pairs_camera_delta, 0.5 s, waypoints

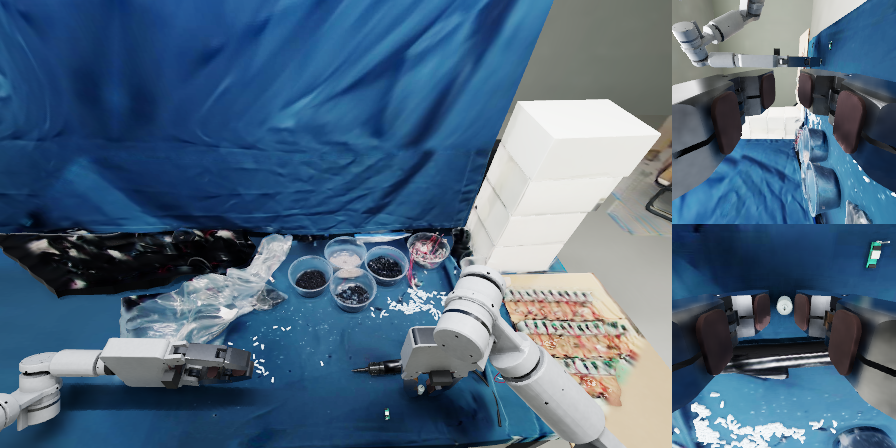R 214 411 798, -2 72 70, -100 -2 -2, 37. L -192 310 702, 100 2 2, -3 71 70, 36. Base. Camera 864, 2 -72 -70

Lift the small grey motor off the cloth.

R: position x=-1 y=+1 z=+3 rotation rx=+0.1 ry=-0.1 rz=+0.1 | L: position x=+0 y=+0 z=+0 grip=-1 | base forward=+0 left=+0 turn_left=+0.0
